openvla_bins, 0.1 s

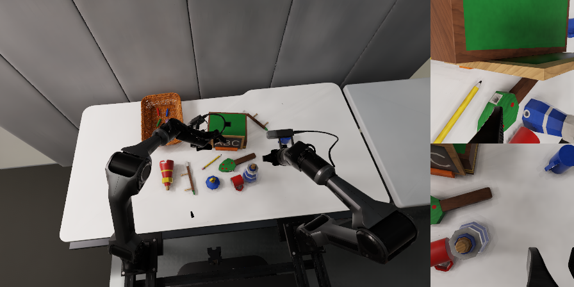R 233 48 863, 4 6 100, 100 -9 -3, 28. L 6 0 974, 71 23 66, 70 -31 -64, 77. Camera 982, -1 -47 -88

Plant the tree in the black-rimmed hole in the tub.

128 128 128 128 128 128 75 131 137 131 149 127 150 196
